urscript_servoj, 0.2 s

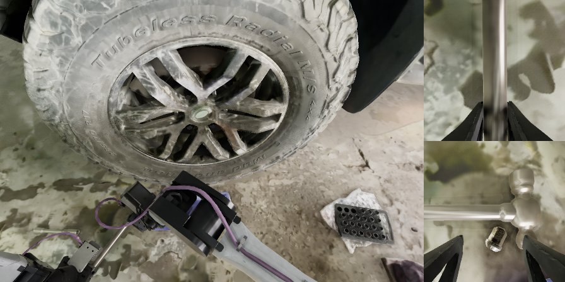R joints 54 175 108 10 -4 -5, 320 237 68, 26 48 -84, 88 -48 0, 58. L joints 61 167 46 31 21 89, 147 374 36, 30 -19 -93, -47 -88 2, 21. Camera 45 -3 872, 59 -1 -81, -1 -100 1
servoj([0.9490, 3.0583, 1.8839, 0.1803, -0.0681, -0.0957]) # right
rq_move(90) # right
servoj([1.0706, 2.9206, 0.7979, 0.5327, 0.3661, 1.5564]) # left
rq_move(195) # left

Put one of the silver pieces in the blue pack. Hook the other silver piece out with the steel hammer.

servoj([0.9514, 3.0546, 1.8783, 0.1877, -0.0587, -0.0829]) # right
rq_move(89) # right
servoj([1.0242, 2.9191, 0.8355, 0.5551, 0.4048, 1.4029]) # left
rq_move(255) # left
